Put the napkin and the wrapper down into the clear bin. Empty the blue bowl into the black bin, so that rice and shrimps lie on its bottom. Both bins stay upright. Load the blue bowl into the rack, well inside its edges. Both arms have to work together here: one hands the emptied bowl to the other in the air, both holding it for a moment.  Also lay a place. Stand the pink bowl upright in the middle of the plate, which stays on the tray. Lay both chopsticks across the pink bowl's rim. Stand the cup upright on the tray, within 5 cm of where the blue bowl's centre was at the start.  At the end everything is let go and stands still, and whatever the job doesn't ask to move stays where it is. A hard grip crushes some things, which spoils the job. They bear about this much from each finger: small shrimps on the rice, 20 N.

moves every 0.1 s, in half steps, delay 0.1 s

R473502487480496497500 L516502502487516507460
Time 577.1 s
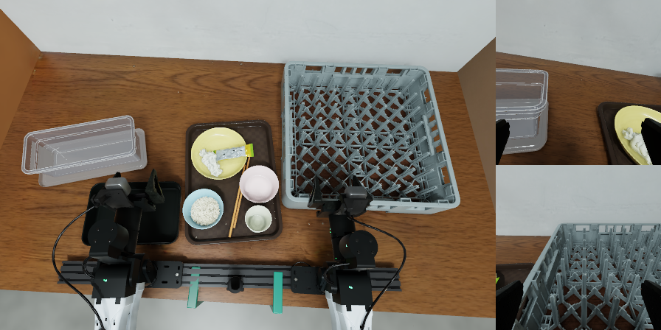C569 R561660303501504600600502499095 L434662306497512599599490504095

R447502474458492494500 L531504500476534512460
R426480461446490491500 L554500501464556521479
R428460458445500489500 L576480501464578524500
R428470458438506488500 L590480501464590526500
R428474461435514491500 L593482499466594528500
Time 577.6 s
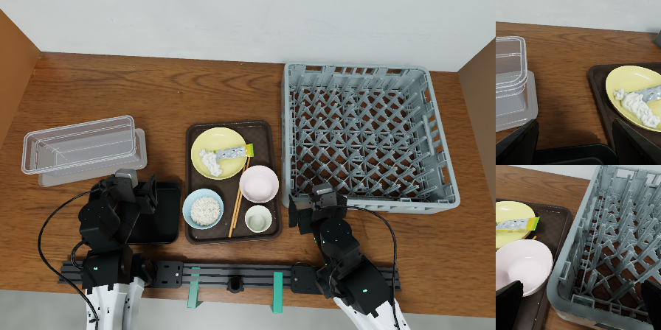C569 R542668293485550585598493521095 L439670305516543589599495484053

R418472465436516498500 L589478500470596526500
R400474466433512503500 L583476505473594526500
R385494461429508507500 L582482510474594525500
R371512453423502510500 L578488511476592524500
R396536459442500512500 L571506512476590521500
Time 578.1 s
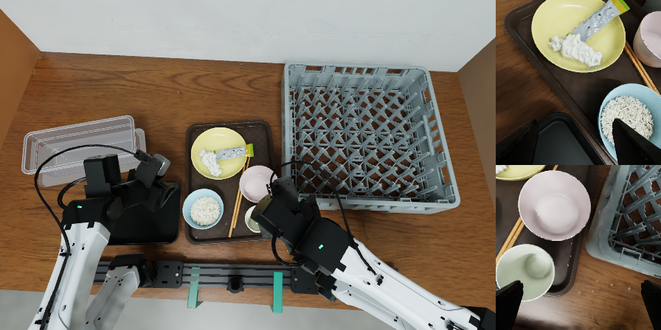C569 R523670283500591540596488527095 L455675302549579536572486432053

R424548471460500514500 L568520515476586521500
R455528482480502514500 L551536512486568514500
R473510490490502510500 L532548510497548508500
R485500493496502507500 L514528509504528504500
R487500496 L508508511507516502500
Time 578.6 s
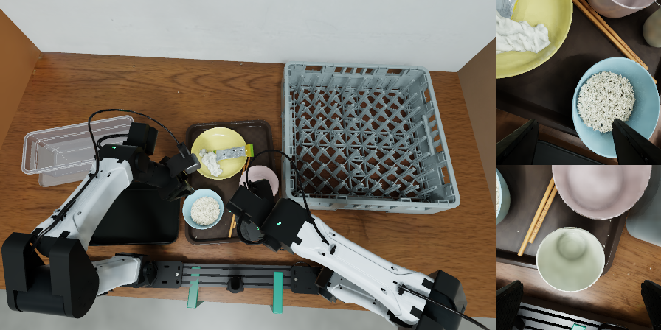C569 R515677279497597525596496528095 L463684302550587501544476413053

R489500497 L507494513508510500500
R490500498 L507492513508506500500
R493500498 L507492513507506499500
L507492513507504499500
L507492513507504499500
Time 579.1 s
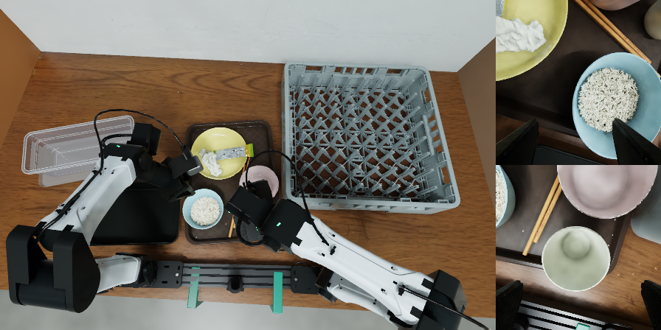C569 R514677279495597524596498527095 L464685302549587500540477411053

L505492511506502497500
L503494509
L501496504
L501496504
L501498501
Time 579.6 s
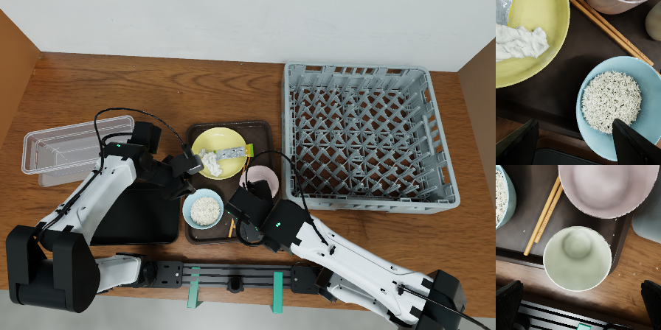C569 R514677279495597524596499527095 L464684303549587501539479410053

hold
hold
hold
R497522503 L507518496
R494544506 L511538492
R500564503 L513558479494500500500
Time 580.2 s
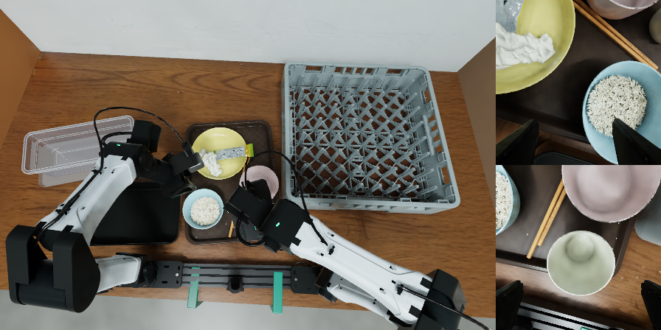C569 R512678279493596525596500527095 L465684306550587505538483409053

R506570500 L515570463487498501500
R506562500 L513566465486498503500
R507556502 L512560466486496503500
R507548502 L509554469486496503500
R510544502 L506550469487496504500
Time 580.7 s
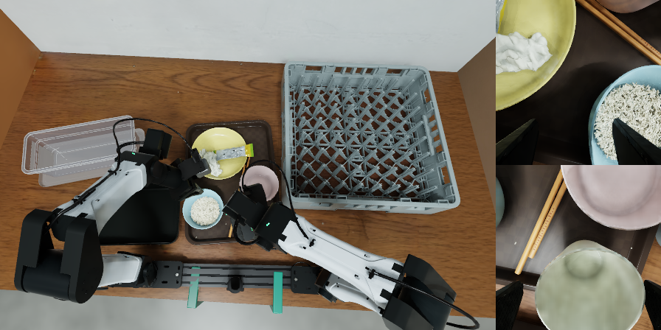C569 R511692281493597525596500527095 L469695305550586505537484408053

R511528500 L502538470489496503500
R510516499 L498526472489496503500
R508506500 L495518474489496503477
R508506500 L495518477490496504477
R508506500499498499480 L495518477491496503470
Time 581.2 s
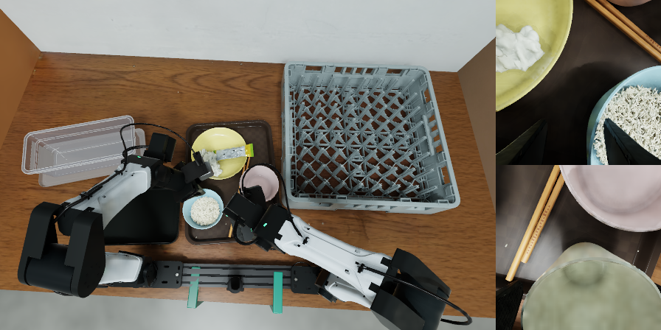C569 R511695280494597525596499527095 L469697304550586504537483409031

R508504500499498499480 L495518477491498503480
R506502500499498499475 L496512482493498504487
R504500501500500500483 L499506490
R504500501500500500489 L499506493497498503492
R503500500500500500489 L497506494499500501494
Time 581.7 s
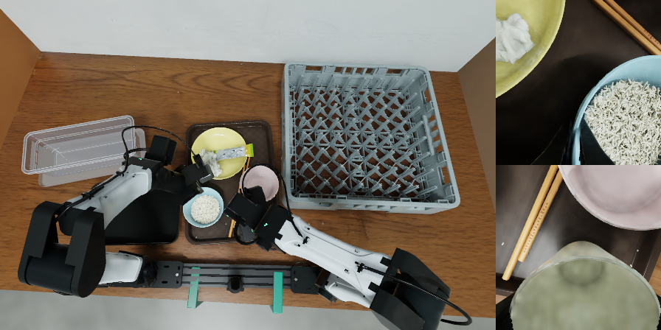C569 R512695280494597524596499528071 L469699302550587502539480410006

R503500500501500499489 L496504493499500501494
L496504493499500501495
R493478507504500504490 L498476507506500500495
R483454514508500511490 L503450520513500499495
R483440514508500511490 L502422523513500499495
R481430515508500511490 L505398528516500496495
R479434515507500510490 L511396537518500493495
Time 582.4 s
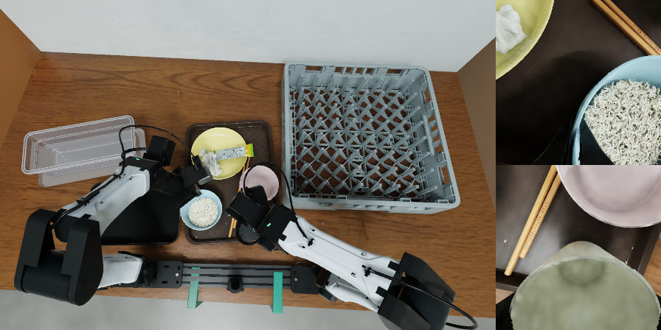C569 R512692280493597524596500528071 L468695299548588500539478411006

R480442514507500507490 L512404538520502492495
R481454512507500507490 L509430533516502493495
R483464511506500509490 L509448530516500493495
R483468511506500509490 L509458530516500493495
R483470511507500507490 L509458527516500493495
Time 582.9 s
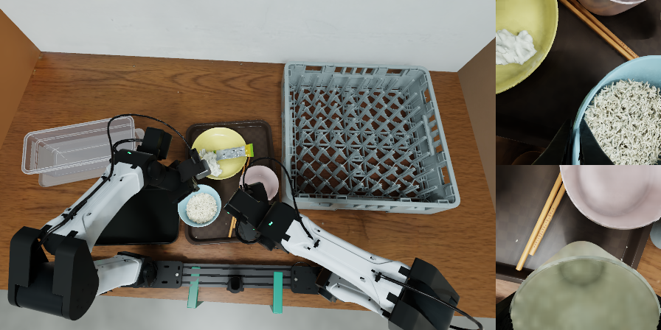C569 R512687280493597525596500528071 L468687301548588501539480410006

R483470511507502507490 L508460526514502495495
R483470511506502509490 L508460526514502495495
R487476510506500506490 L508466523511500495495
R493488504 L507478513507500496495
R499496501 L504490504
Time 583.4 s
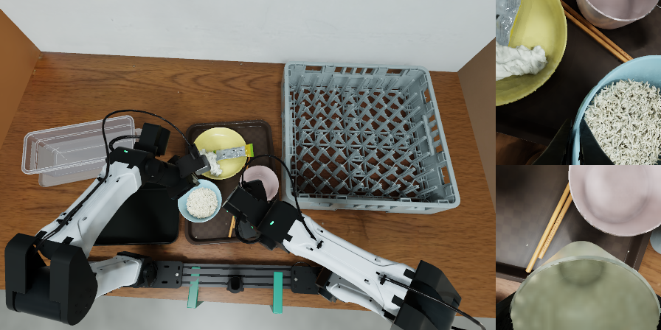C569 R510684282490596527596502528071 L469683304549587507539485409006

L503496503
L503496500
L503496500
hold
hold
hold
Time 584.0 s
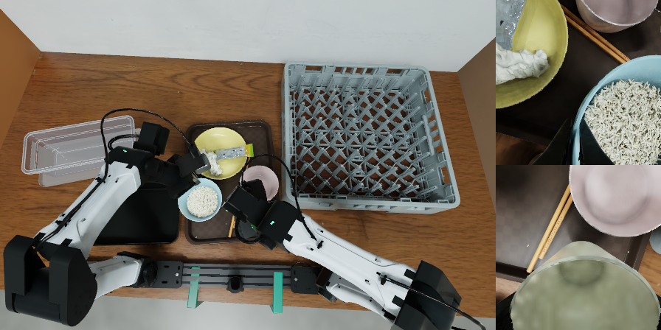C569 R510684282490596527596502528071 L469682304550586507539485409006

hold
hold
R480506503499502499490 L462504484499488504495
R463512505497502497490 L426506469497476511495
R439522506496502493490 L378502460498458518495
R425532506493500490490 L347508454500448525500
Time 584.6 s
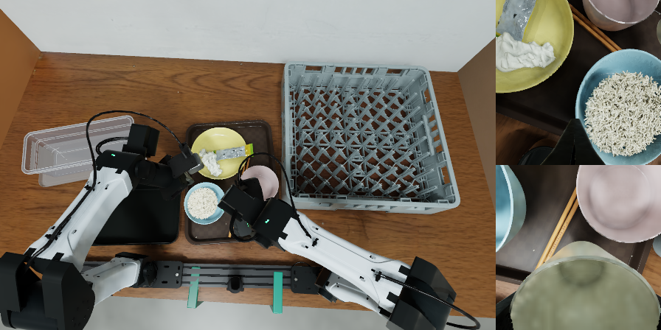C569 R506684283490596527596502528071 L463679302549586512547486413000

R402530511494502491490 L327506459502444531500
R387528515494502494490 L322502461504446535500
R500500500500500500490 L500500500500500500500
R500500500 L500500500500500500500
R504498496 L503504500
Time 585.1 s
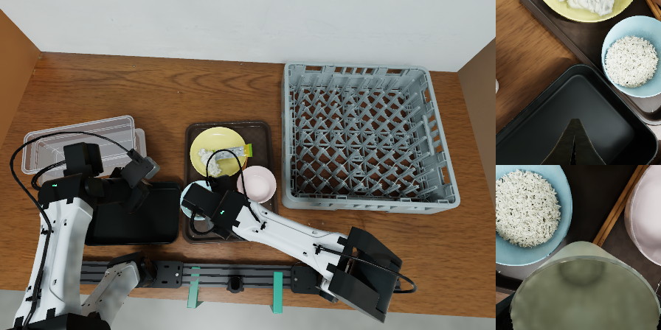C569 R492686285494596526596499528071 L442674298536589530570495429000

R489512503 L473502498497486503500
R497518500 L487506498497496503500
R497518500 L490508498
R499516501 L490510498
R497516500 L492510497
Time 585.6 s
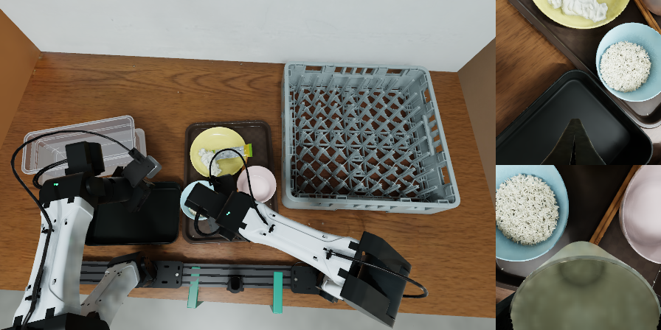C569 R492684285492596526596500528071 L441673298536588531572494430000

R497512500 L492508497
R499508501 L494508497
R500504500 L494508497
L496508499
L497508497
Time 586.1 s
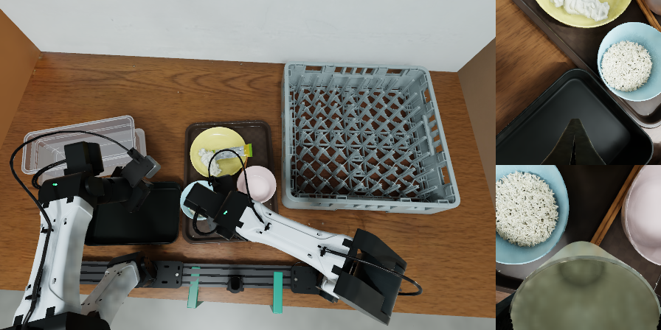C569 R492686285493596526596499528071 L441673298536588530572494431000

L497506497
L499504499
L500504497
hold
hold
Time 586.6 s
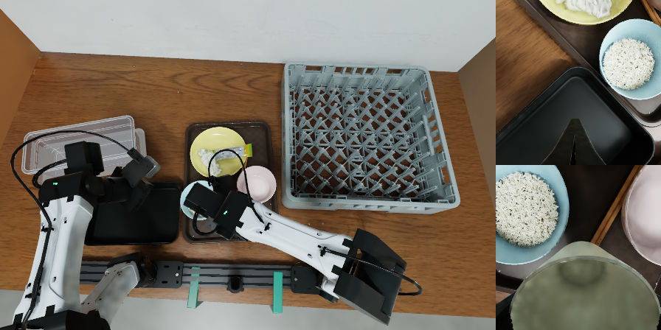C569 R492686286493596526596499528071 L440674298535589530573494431000

R527510488496500496490 L531506523493516496540
R553516477496500493490 L561512549487534493540
R571514470496500493490 L596520574485554490534
R571498473 L618528584486564486513
R551478487503500506490 L595536555493550484506
R535472493503500509490 L565544524500532486500
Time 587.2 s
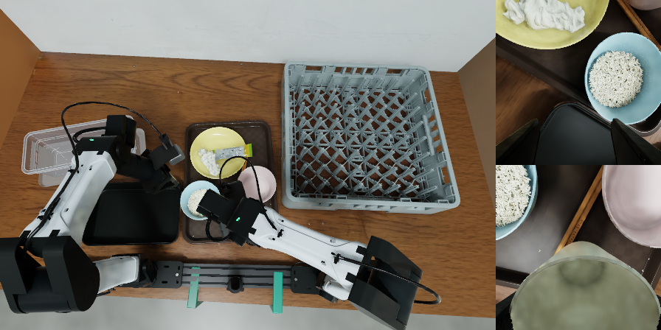C569 R501688282496597524596497529071 L453681308543590505551480416051

R523482495 L534520506504516490500
R518494493 L523510495502510490500
R517502492 L519506490499506493500
R517502492 L517506492499504493500
R517502492 L516506493499504493500
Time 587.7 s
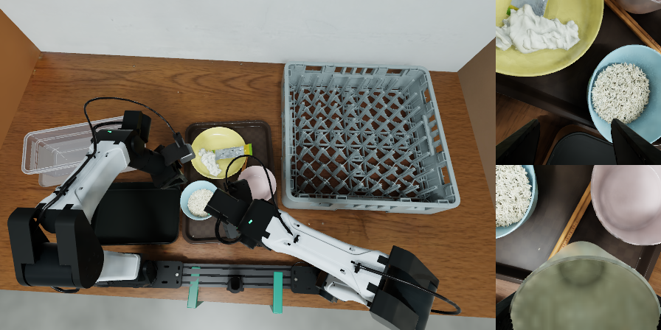C569 R502685282492596527595499530071 L457684311545589503543481412051

R516502490 L516506493499504493500
R510500493 L513504493497504494500
R506500494 L510502496
R503500497 L506500497
hold
